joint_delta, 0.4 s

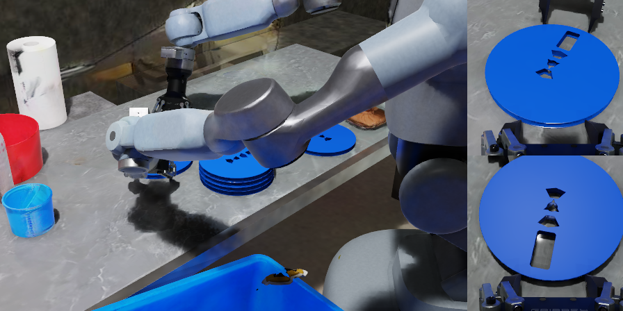R joints -2 53 -34 37 8 3 -70, 592 -307 10, 7 45 -89, 99 -15 0, 70. L joints -1 -81 56 -41 -39 10 42, 593 -135 8, 10 -70 -71, -99 -14 0, 71. Camera 251 1018 742, 11 -86 -50, -99 -13 0

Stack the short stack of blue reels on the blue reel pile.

R510490481520521489499499 L491506496478499513500499
